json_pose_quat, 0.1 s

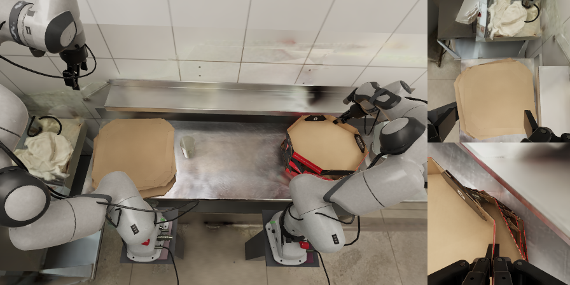R 532 -620 219, 12 34 -93, 71 -69 -16, 4. L 410 509 619, 1 26 -97, 100 -3 0, 88. Camera -179 39 1284, 47 -1 -88, 2 -100 2
{"right": {"position": [0.532, -0.620, 0.219], "rotation": [0.138, -0.911, -0.369, -0.122], "gripper": 0.004}, "left": {"position": [0.410, 0.509, 0.619], "rotation": [0.092, -0.712, -0.690, -0.094], "gripper": 0.088}}

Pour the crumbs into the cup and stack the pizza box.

{"right": {"position": [0.556, -0.635, 0.203], "rotation": [0.164, -0.894, -0.384, -0.164], "gripper": 0.000}}
